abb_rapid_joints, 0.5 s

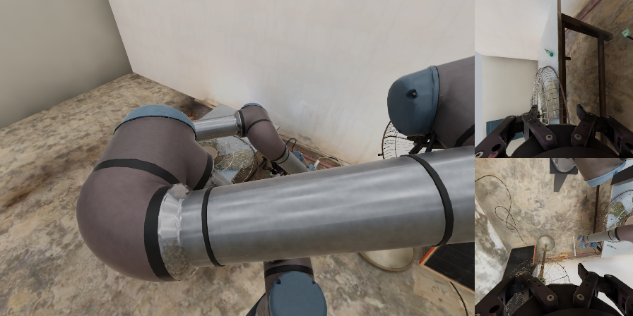R joints 46 -126 111 -93 -71 -41, 368 -360 1234, 45 1 -89, 0 100 1, 88. L joints 59 -1 51 -82 -44 115, 652 291 516, -15 92 -36, 5 -36 -93, 87. Camera -160 -294 1580, 48 50 -72, 72 -70 0
T_ROB_R: MoveAbsJ [45.6,-126.4,111.2,-93.4,-71.3,-40.7], vmax, fine, tool0;
T_ROB_R: g_MoveTo 87.6;
T_ROB_L: MoveAbsJ [59.0,-0.9,51.3,-81.9,-44.4,114.5], vmax, fine, tool0;
T_ROB_L: g_MoveTo 87.1;

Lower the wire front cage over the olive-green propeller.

T_ROB_L: MoveAbsJ [58.1,-2.4,49.7,-78.5,-45.3,113.7], vmax, fine, tool0;
